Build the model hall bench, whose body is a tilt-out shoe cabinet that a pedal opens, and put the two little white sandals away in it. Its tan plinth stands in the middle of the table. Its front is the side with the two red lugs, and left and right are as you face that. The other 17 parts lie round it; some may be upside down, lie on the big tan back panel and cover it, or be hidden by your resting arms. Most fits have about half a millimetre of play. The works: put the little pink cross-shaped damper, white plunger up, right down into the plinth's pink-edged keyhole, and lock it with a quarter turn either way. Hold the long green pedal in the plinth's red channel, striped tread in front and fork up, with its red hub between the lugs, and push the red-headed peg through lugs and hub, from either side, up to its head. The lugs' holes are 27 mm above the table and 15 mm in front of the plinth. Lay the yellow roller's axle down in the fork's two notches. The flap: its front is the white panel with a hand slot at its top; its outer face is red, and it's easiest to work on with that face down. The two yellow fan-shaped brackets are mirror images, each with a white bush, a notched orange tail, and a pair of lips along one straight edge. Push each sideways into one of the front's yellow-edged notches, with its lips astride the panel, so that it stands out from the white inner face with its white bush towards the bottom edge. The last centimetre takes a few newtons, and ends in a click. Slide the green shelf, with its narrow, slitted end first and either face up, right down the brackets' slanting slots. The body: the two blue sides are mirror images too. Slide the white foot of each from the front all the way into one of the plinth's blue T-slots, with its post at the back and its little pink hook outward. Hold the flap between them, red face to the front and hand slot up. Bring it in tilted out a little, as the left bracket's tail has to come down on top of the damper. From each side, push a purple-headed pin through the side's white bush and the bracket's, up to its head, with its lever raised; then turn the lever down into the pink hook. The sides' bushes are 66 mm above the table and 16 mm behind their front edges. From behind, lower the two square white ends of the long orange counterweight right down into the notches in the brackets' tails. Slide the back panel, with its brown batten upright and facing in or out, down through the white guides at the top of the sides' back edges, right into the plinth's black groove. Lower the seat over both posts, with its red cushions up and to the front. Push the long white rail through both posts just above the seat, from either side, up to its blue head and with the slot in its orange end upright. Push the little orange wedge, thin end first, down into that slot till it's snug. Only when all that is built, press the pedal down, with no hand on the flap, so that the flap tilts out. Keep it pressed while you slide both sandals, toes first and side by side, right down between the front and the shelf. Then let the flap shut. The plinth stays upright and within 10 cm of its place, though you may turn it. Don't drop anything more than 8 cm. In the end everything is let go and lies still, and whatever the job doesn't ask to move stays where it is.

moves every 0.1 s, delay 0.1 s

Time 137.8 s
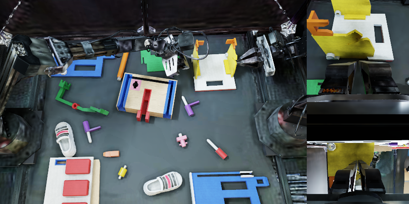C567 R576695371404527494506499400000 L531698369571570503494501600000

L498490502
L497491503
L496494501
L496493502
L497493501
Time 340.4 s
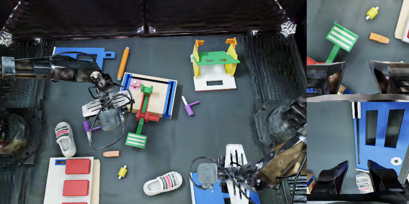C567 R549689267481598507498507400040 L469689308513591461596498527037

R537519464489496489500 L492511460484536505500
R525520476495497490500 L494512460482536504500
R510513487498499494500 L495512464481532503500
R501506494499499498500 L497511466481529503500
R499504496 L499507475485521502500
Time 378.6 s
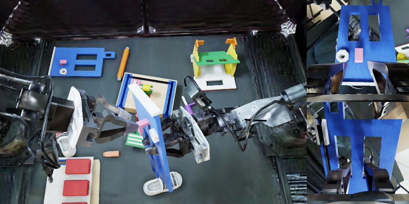C567 R494629279404493473526441424019 L489610286582557496538440430033

R499497500
R499498499 L499497501
R499498499 L500499501
hold
hold
R500498500
R500498500
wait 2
L503498500
R500498500 L507497499
L510500499
L512502497
L511504496
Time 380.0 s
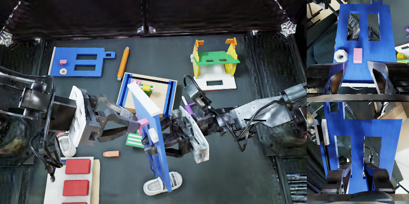C567 R494628279404493473526441424019 L490611286582557496539440430033

L510504497
L509502498
L509501498
L507502498
L504504499501500500500
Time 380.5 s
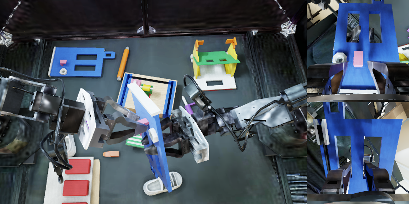C567 R494628279404493473526441424019 L493613286582558496539440430033

L503504499
L503503499
L503503497
L503504498
L502503498
L502503497
L503504498
L502503497
L502502498
L502503497
L502503497
L503504498
L502503498
L502502497
L502503497
L502503497
L502503498
L502503498
L502502498
L502502498
L501502498
L501502498
L502503498
L501501497
L501502498
L501503497499501501467
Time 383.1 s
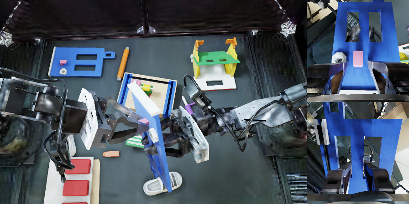C567 R494628279404492473526441424019 L494613286582557497539441429033

L502503498499501501467
L502502499500500500481
L502501499500500500487
L501502499500500501487
L502501498500500500487
L501501498
L501502498
L502501498
L502501498
L502501498
L502501498
L502501498
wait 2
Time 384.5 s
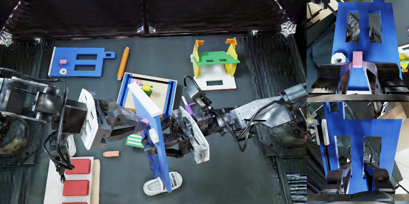C567 R494628278404492473526441423019 L494613286582557497539441429013

L502501499
hold
L502501498
L501501499
L502501499
L501502499
L501501499
L502501499
L502501498
L501502499
hold
L502501498
L501500499
hold
L501501499
L502501499
R499501500500500500522 L501501499
R499504499501500499522 L502501499
R499504500500500499517
R499503500
R499502499
R499502499 L500498500
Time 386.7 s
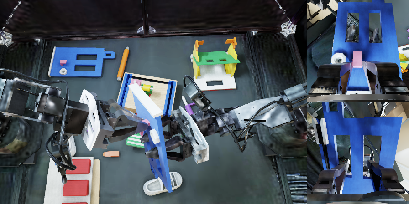C567 R494629278404493473526441424039 L494614286581558497539441429013

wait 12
R503498501
R505496501501500501500
R512497504
R518498506
R525506512501501497500
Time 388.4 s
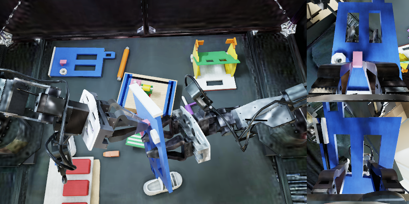C567 R495628279404492473526441423039 L494614286582558497539441429013

R528512518502503494500
R530521532503507486500
R531531541504510480500
R538538549503513474500
R545543552503514472500
